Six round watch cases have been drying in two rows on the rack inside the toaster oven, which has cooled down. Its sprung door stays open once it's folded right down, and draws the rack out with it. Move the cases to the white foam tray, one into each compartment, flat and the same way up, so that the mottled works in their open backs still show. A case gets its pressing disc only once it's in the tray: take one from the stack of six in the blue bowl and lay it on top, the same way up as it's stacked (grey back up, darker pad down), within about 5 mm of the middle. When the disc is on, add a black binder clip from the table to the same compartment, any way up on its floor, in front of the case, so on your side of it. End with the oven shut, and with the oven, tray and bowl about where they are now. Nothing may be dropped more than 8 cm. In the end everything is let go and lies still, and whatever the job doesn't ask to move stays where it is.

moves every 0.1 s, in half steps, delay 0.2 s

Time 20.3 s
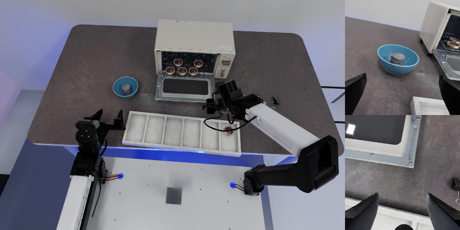C561 R546693372485582556599508514058 L439688352519511598597484483088

R380480616522450505500
R385488606524452503500
R396494591524458503500
R412500575520464503500
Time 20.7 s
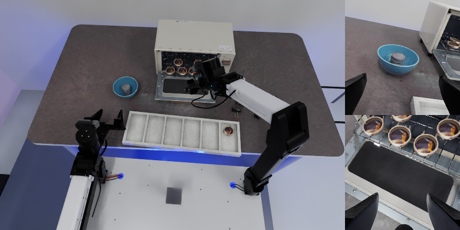C561 R524688396466573559590507544058 L439688352519511598597484483088

R433504555516472503500
R456506532510482501500
R477504513506490502500
R488504503502494500500
